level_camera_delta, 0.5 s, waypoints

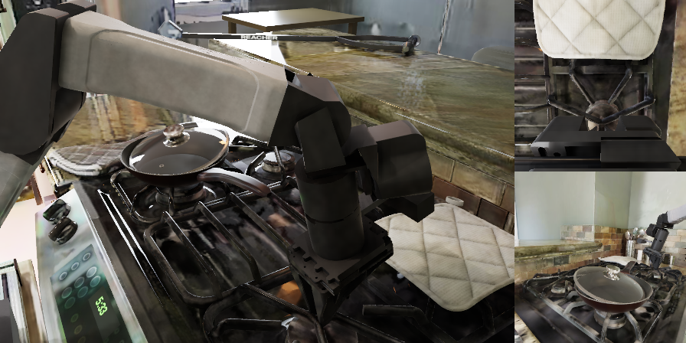R 72 382 385, 23 96 15, 51 1 -86, 13. Camera 445, 0 45 89, 100 0 0

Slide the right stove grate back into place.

R497499500499501501522
